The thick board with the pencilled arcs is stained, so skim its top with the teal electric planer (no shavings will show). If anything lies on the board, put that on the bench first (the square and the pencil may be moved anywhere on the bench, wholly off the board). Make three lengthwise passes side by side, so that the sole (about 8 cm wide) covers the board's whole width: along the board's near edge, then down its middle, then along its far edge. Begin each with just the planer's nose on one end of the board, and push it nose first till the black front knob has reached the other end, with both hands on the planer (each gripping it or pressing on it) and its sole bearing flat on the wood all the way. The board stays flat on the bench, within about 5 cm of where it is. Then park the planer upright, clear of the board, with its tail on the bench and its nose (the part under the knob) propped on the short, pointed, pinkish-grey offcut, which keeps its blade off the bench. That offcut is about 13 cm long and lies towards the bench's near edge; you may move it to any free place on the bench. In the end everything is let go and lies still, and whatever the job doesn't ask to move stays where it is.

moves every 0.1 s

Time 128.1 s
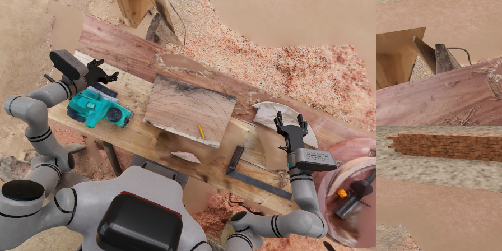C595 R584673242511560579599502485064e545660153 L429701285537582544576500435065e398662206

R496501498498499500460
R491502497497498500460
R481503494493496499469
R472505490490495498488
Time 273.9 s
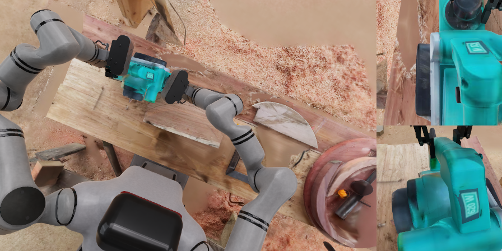C595 R483699271449581528548500587045e551628202 L443689283508600498472500404034e394618256

R506499497 L505502498
R506499497 L505502498
R506499497 L505502497
R506499497 L505502497
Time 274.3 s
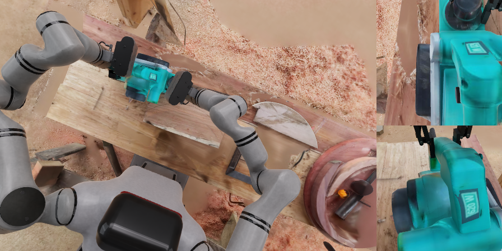C595 R485699270449581529549500587045e553628200 L446689282508600498471500404034e396619257

R506499497 L505502497
R507499497 L505502497
R507499497 L505502497
R507499497 L505502498
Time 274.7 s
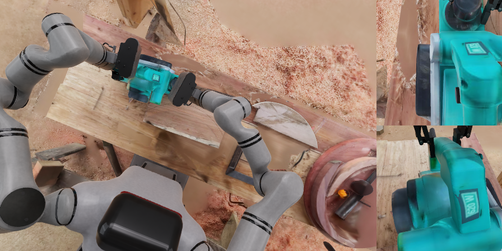C595 R488699269449581528548500587045e554628199 L448688281508600498471500404034e398619258

R507499498 L505502498
R507499498 L505502498
R507499498 L504503497500501501514
R507499497 L504503497
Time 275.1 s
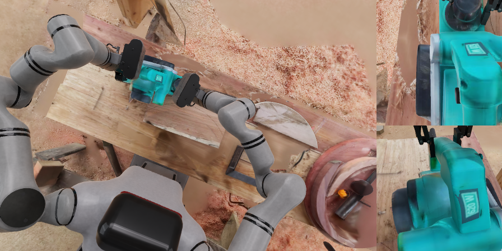C595 R490699268449581528548500587045e556628198 L451688280508600498471500404039e400619258

R507499497 L505503497500501501496
R509499497 L503504498500500502489
R510499497 L502504498500500502492
R511500497 L502505497
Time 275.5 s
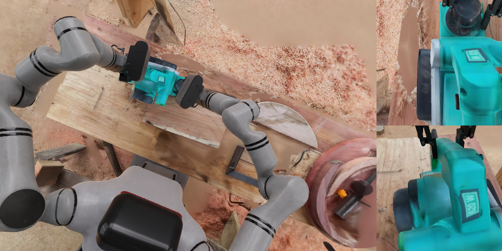C595 R493699267449581528548500588045e557628196 L455687279509600498471501404034e402619259

R511500497 L502506496
R512499497 L503506496
R513499497 L504505496
R513499497 L504505496
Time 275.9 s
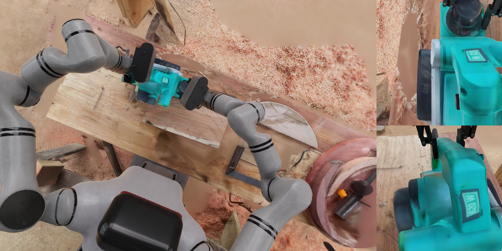C595 R496699266449581528548500588045e559628195 L458687278509600498471501404034e405619259

R509499498 L500505497
R508499499 L499506497
R508499499 L500506497
R509499498 L500506497
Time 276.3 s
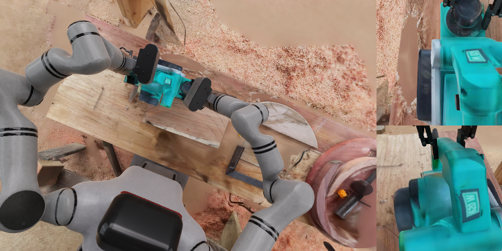C595 R498699265448581528548500588045e561628194 L460687278508600498471501404034e407619259

R509499498 L500505497
R509499499 L500505497
R509499499 L500505497
R508499499 L499506497
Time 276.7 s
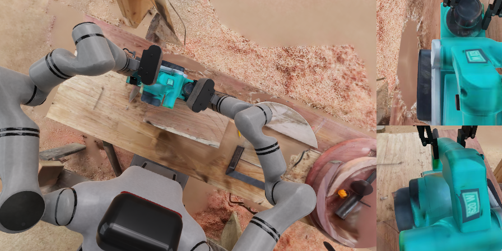C595 R500699265448581528548500588045e562628193 L463687277508600498471501404034e409619260

R508500499 L498506497
R508500499 L498506497
R508500499 L499505497
R508500499 L499505497
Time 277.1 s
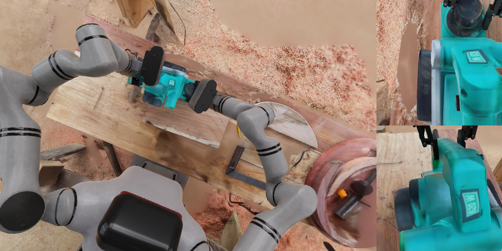C595 R502699264448581528548500588045e562628192 L464687276508600498471501404034e410619260

R508500500 L498506497
R508500500 L498506497
R509500499 L499506497
R510500499 L499506497
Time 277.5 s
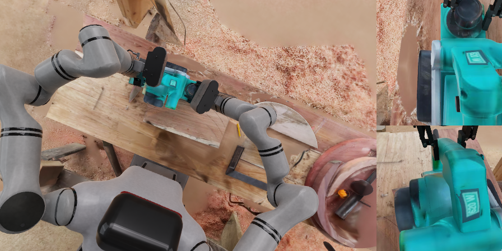C595 R503699264448581528548500588045e563628191 L465687276508600498471501404034e411619260

R510500499 L499505497
R508500500 L498505498
R507500500 L496505498
R506500501 L495506499
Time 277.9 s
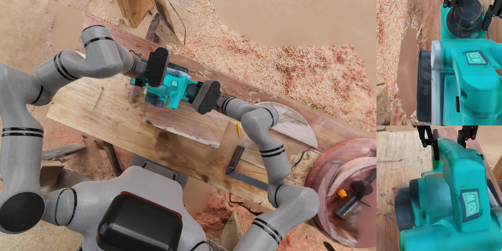C595 R504699263448581528548500588045e564628191 L467687276508600498471501404034e412619260

R505500501 L495506499
R505500501 L495506499
R505500501 L495506499
R505500501 L495504499
R505500501 L496503499
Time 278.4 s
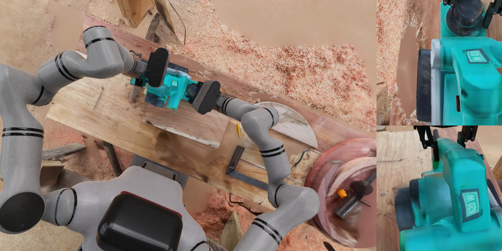C595 R504699263448581528548500588045e564628191 L466688276508600498470501404034e412619260

R505500501 L497502499
R505500501 L497502499
R505500501 L497502498
R505500501 L497502498
R505500501 L497501499
R505500501 L498501498
R505500501 L498501498
R505500501 L498501498
R505500501 L498501498
R505500501 L498501499
R505500501 L498501498
R505500501 L498501498
R509500500 L502501497499500500500
R513500498 L505501496
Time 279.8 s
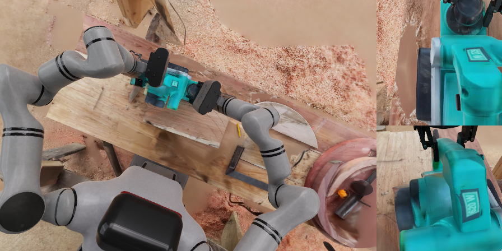C595 R505699263448581528548500588045e564628190 L466689275508600498471500404034e413620260

R515500498 L509500495
R516500498 L510500496
R516500498 L511499496500500499500
R516500498 L511499497
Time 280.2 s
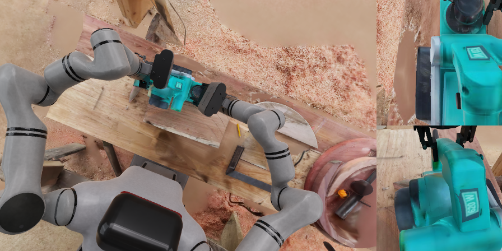C595 R508699262448581528547500588045e566628188 L469689274508600497471500404034e415620260

R516500499 L511499497
R516500499 L512499497
R516500499 L512499497
R516500499 L512499497500501498500
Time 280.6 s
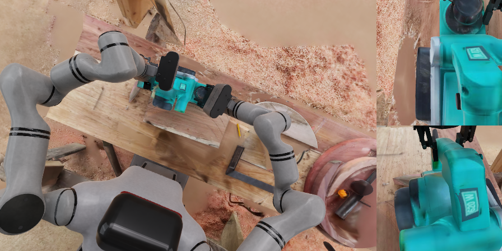C595 R512699260448581528547500588045e567628187 L473689273508600497471500404034e418620260

R516500499 L512499497
R516500499 L512499497
R516500499 L513499497
R516500499 L513499497
